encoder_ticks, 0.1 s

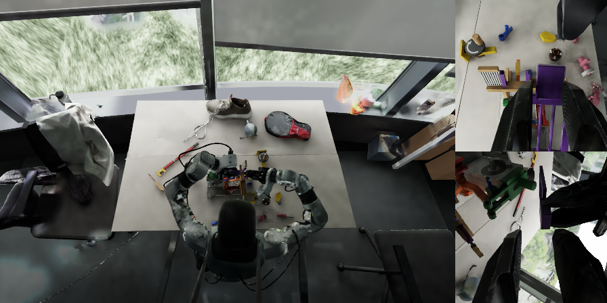R joints -72 -73 37 -5 9 -43 51, 271 -42 264, 21 83 -52, 0 53 85, 25. L joints -88 52 -30 -7 -38 71 -71, 278 11 253, 4 -75 -66, -100 -7 2, 21. Camera -92 37 1154, 46 1 -89, 7 -100 2
1229,1215,2463,1994,2152,1553,2632,25,1045,2634,1705,1974,1610,2854,1244,21

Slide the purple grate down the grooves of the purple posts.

1195,1242,2475,2001,2151,1551,2655,25,1045,2634,1705,1974,1610,2854,1244,0
